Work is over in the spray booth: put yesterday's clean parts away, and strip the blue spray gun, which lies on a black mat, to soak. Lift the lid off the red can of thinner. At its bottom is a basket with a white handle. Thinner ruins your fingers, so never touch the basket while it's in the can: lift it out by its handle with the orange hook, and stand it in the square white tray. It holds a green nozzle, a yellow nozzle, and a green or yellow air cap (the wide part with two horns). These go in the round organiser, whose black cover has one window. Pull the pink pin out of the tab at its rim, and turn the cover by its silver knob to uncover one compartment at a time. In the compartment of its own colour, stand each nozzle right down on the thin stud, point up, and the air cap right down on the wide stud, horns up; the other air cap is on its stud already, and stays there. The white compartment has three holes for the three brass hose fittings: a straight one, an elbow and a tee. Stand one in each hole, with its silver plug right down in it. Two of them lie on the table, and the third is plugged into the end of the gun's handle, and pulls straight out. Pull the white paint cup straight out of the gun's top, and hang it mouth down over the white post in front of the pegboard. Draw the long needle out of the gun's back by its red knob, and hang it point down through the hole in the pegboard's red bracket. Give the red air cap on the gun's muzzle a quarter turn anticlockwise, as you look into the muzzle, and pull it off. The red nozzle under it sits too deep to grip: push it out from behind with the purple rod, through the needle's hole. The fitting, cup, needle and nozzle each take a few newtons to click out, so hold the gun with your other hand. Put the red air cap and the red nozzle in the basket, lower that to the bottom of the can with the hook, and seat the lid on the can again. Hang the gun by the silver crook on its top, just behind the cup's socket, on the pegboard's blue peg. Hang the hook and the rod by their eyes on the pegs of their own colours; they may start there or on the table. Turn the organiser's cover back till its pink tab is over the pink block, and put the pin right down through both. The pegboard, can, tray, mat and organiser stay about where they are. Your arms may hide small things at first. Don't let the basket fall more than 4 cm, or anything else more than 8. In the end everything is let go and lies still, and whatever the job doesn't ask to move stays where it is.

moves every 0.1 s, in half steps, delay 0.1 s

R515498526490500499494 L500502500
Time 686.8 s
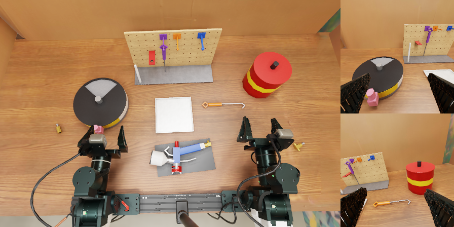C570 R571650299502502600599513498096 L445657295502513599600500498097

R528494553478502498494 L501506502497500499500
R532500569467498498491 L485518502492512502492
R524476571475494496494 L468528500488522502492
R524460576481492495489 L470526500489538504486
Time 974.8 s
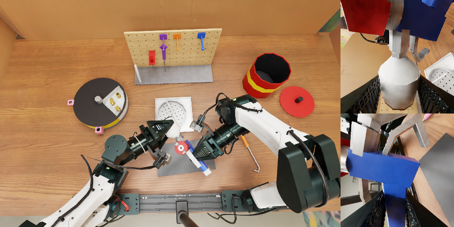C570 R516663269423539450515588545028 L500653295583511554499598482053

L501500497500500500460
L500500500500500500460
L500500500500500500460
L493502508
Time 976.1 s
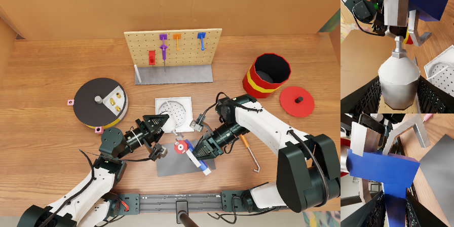C570 R516662269422539450515588545028 L496655300583512555500598480052

R501502497 L492500518
R501502497 L495500512
L497500506
L497498504
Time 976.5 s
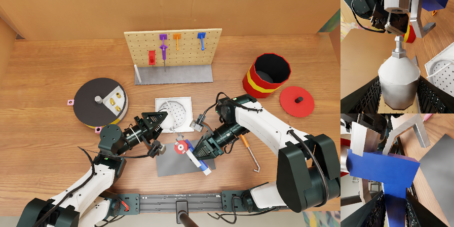C570 R516663269423539450515588545028 L495655302583512555500598480052

L497498504
L498498505
L498498505
L497498504
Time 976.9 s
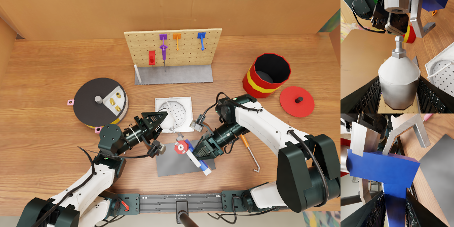C570 R516663269423539450515588546028 L495655302583511554499598481052

hold
hold
hold
hold
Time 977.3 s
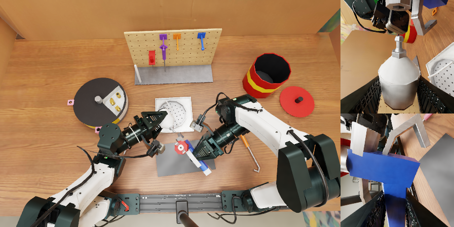C570 R516663269423539450515588545028 L495655303583511554499598482052

L490500519489500492490
L482498538478498485490
L473498554465498478490
L472496557457500472490
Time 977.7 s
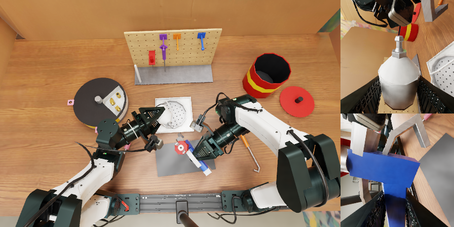C570 R516663269423539450515588545028 L492655308583511555503597477052

L473498559452500467490
L474502556448502465490
L476502548452502467490
L480498541457502472490
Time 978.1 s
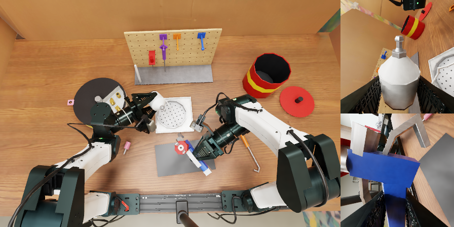C570 R516663269423539450515588545028 L487654320583510555517589458052

L483498535460502474490
L483500535463502475490
L483504535461502476490
L482506538460502474490
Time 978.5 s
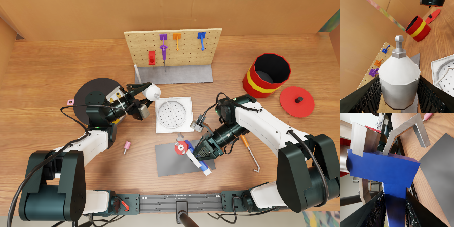C570 R516663269423539450515588545028 L483653327584509554528578444052

L480502541460500474490
L479504544458500473490
L479502544458500473490
L478504542459500475490
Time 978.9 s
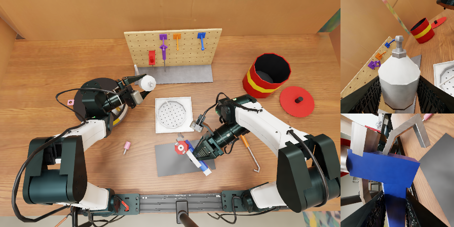C570 R516663269423539450515588545028 L479652336584508553536565433052

L480506539459500475490
L480506539461500476490
L479506544458498473490
L476506550454498471490
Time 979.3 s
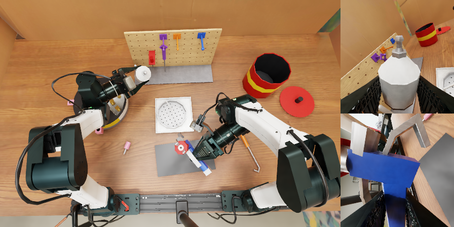C570 R516663269423539450515588545028 L475651344585507553543549424052

L472506557450498468490
L470506561447498468490
L469506559447498468490
L470504558449498467490
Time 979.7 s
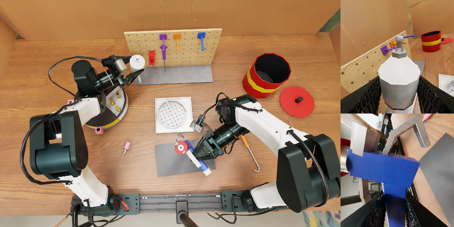C570 R516663269423539450515588545028 L469651354585506553550526417052

L478524542459498472490
L486548528466500480490
L498574508472500486490
L501576497479500491490
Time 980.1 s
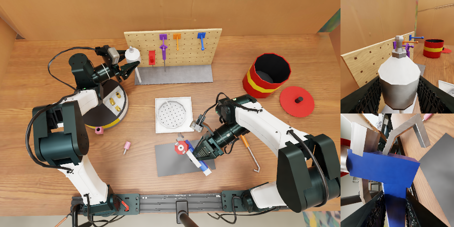C570 R516663269423539450515588545028 L466654362584505553553505415052

L503572489484500493490
L503564485485500494490
L505568484484500495490
L503566485484500495490
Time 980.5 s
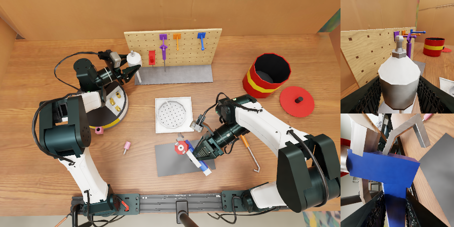C570 R516663269423539450515588545028 L465661362585504553553503415052

L503560485485500497490
L503556485485500497490
L503552485487500498490
L503548485489500497490
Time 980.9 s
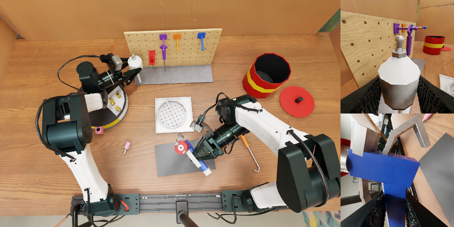C570 R516663269423539450515588545028 L466666362585505553553501415052

L502544492492500498490
L501540497493500499490
L502534499493500499490
L500524500
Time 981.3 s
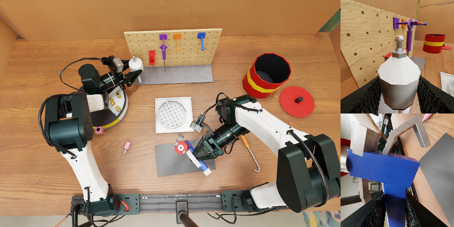C570 R516663269423539450515588545028 L466670362585505553553501415052

L500514500
L500512500
L502512499
L502512499
L501510497
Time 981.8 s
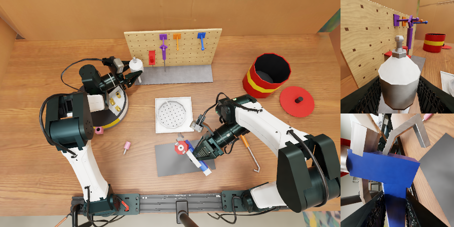C570 R516663269423539450515588545028 L466671362585505553553500415052

L502508499
L502506499
L500506500
L500504500
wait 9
L500502500500500500525
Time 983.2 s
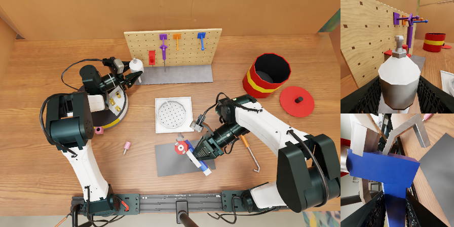C570 R516663269423539450515588545028 L466671362585505553553500415052

L500502500500500500525
L500502500500500500521
L500496500
L500492500
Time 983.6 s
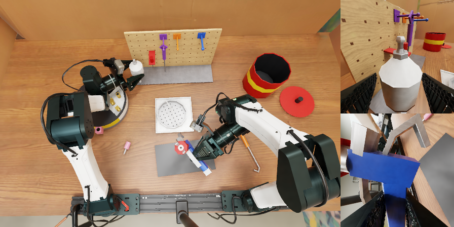C570 R516663269423539450515588545028 L466673362585506552553498415075

L500492500
L500492500
L500492500
L500492500
L500492500
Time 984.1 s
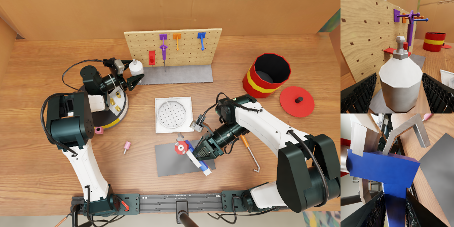C570 R516663269423539450515588545028 L466673362585506552553498415076

L500478500504500500500
L500464500507500501500
L479464487507500501500
L455466473505500502500
L434466457
L429472446
L468478426507508508500
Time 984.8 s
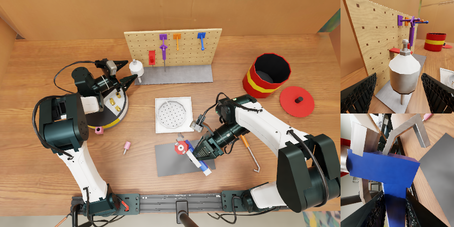C570 R516663269423539450515588545028 L457671360583505555555500416076

L506480409510516513500
L527474414517518518500
L538470417524520523500
L544474416528522526500
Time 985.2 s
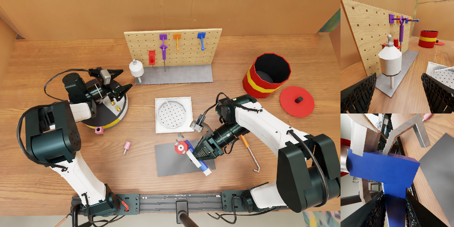C570 R516663269423539450515588545028 L455670348585511551552498415076

L543476425529520523500
L540476432533520525500
L542482428527520524500
L546482419529522527495
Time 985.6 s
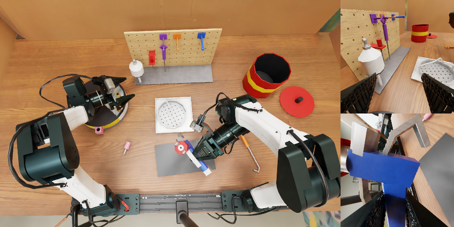C570 R516663269423539450515588545028 L459669337587518546545506411076

L548482418533522530495
L537484443532518524500
L536490445530516525500
L539496435523516524500
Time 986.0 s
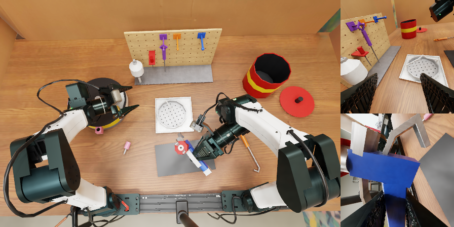C570 R516663269423539450515588545028 L465666326589524539535519408072

R503500494 L547496421519518526500
R507500487502502499490 L550492422523520528500
R513514490503508494490 L550494422521520529500
R515524498508514489490 L551498419519520530500
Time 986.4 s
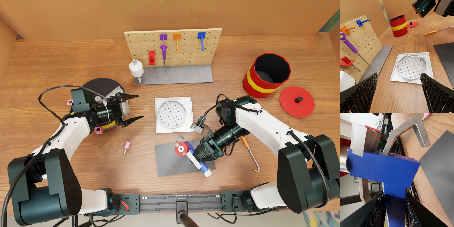C570 R516663268423539450515588545028 L472665315589532533524529407072

R515524503504516486490 L542502431516516525500
R517528502499518482490 L544504432515516526494
R518532504498520480490 L549506427511516528494
R518532504498520480490 L545506429510516526500
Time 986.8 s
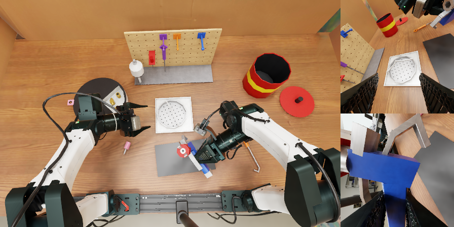C570 R518668268421545458523584549028 L480663304587541528510541409067

R519534505496520481490 L546504431510516526500
R519536505498522480490 L548508430509516529500
R516530505497518483490 L540510441505512525500
R518532504498522480490 L540498452509508525500
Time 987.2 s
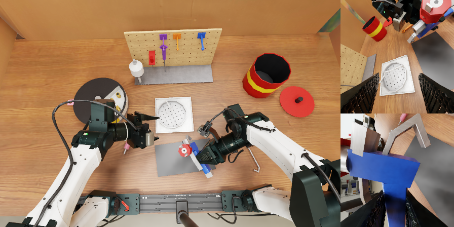C570 R521674268422553466534581548028 L489661294583551522494549413066

R519538510500524479490 L545488457509508525500
R523540508499526478490 L552486453510508526495
R520538507498524480490 L547486462509506525495
R517532506497520483490 L538484474510502522500
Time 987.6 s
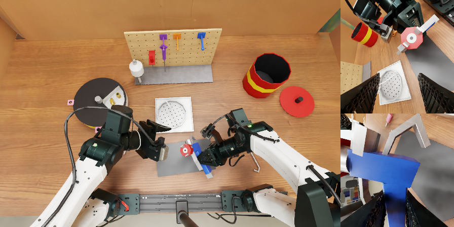C570 R523679269424560476545576547028 L497660285578560517478553418063

R515524506497516486490 L528486484507500517500
R512518509498514488490 L521494488505498513500
R510514513500512491490 L518500492502498512500
R508512514501512493490 L515504494500498512500
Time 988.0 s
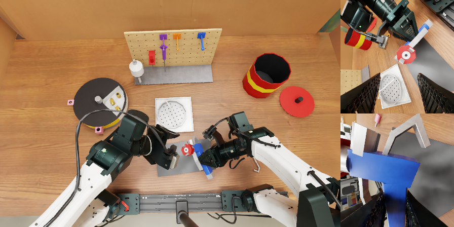C570 R525683269426565481553573543028 L503660281573567517470553421062

R507512512501510493490 L513504495499498510500
R506510510501510493490 L513506495498498508500
R506508510501508493490 L515506494498500508500
R506508510502508495490 L515506494498500508500
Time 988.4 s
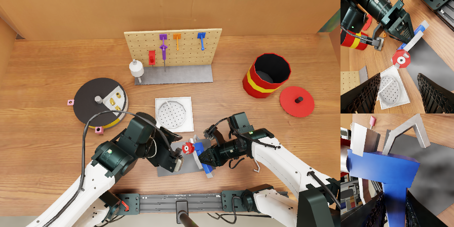C570 R526685271427567483557572541028 L504662279569570516466552421062

R504508511502508495490 L513504495497500506500
R505506509503506496490 L508500498
R504502507 L506494499
R503502505 L506492499
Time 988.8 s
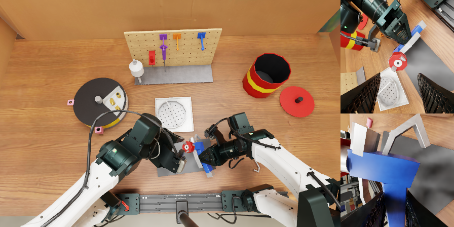C570 R526686271428568485559571539028 L505663279567573515463550421062

R501500506 L506492499
R501500506 L506492499
R501500506 L504494500
hold
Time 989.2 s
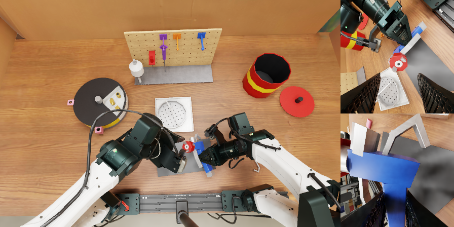C570 R526686272428568486559570539028 L506663279567573515464550421062

hold
hold
hold
L515510503494492501500
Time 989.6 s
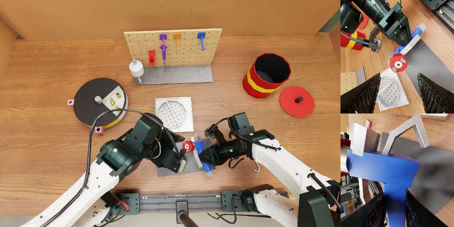C570 R526686272429569487560570539028 L506662278567573515464549421062

L531520506489486501500
L527534503489484504494
L514536501490486506494
L504536500491488505500
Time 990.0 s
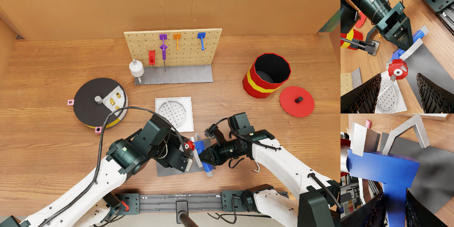C570 R526686272429569487560570539028 L511665278565574514466545417058

L501538497491492505500
L494536494494494506500
L496532493496496505500
L500528496
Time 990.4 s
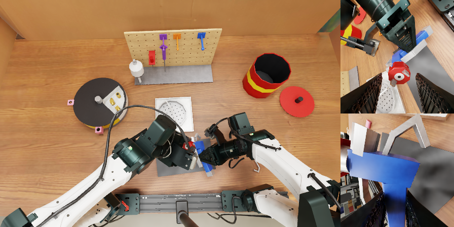C570 R526686272429569487560570539028 L513667279564575515469544415057

L501528497
L502526499497498502500
L506520503
L503518501
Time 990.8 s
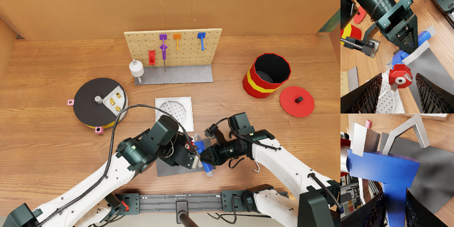C570 R526686272429569487560570539028 L514669280564575516470543415057

L498518497
L496512497
L498510497
L496510497
L496510497
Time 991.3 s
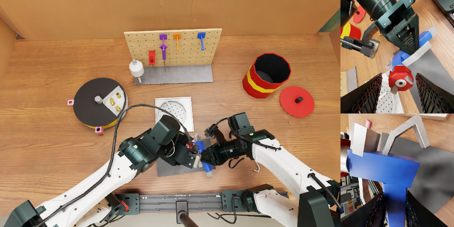C570 R526686272429569487560570539028 L515669280564575515470543415057

L495512496
L495512496
L493512495
L495510496
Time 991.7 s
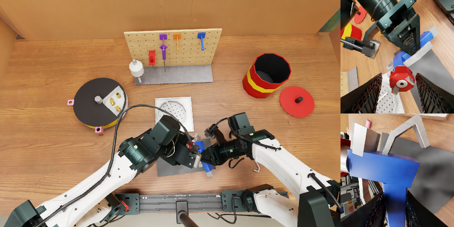C570 R526686272429569487560570539028 L515670280564575516470543415057

L496506497
L497504499
hold
hold
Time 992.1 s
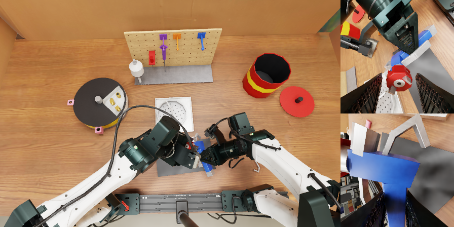C570 R526686272429569487560570539028 L514670280564575515470542415057

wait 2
L500500500502500499460
L500500500502502499460
L500500500500500500464
L499500498500502500463
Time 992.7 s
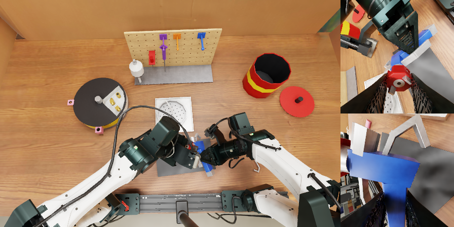C570 R526686272429569487560570539028 L514671280564575516470543415037

L501500497500502500463
L501498497487488498490
L501498497475472493490
L500498500460454490490
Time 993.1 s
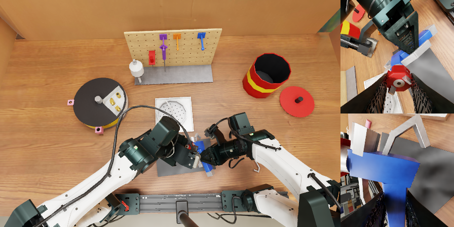C570 R526686272429569487560570539028 L514671280564575516472541413037

L500500500450444489490
L500500500445438487490
L499498498442434487490
L499498498441432485490
